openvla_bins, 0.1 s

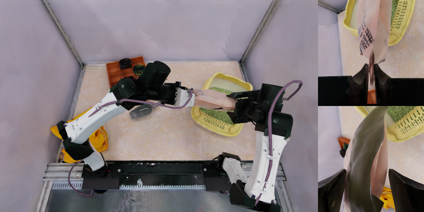R 300 -8 733, 1 -22 98, 11 97 22, 68. L 90 -43 701, 84 6 54, -12 99 7, 6. Camera 970, -3 -50 -87

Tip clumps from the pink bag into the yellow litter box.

142 133 127 128 136 136 77 144 127 133 129 135 135 0
